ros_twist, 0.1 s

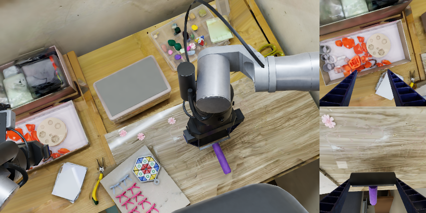R 247 -154 66, -25 -2 -97, 5 -100 0, 90. L 367 303 112, 34 -5 -94, -17 -99 -1, 64. Camera 181 19 957, 21 -7 -97, -32 -95 0

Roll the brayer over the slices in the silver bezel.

right_twist: {linear: {x: 0.048, y: -0.221, z: -0.001}, angular: {x: -0.02, y: -0.11, z: 0.00}}
right_gripper: {position: 0.076}
left_twist: {linear: {x: 0.000, y: 0.000, z: 0.000}, angular: {x: 0.00, y: 0.00, z: 0.00}}
left_gripper: {position: 0.064}
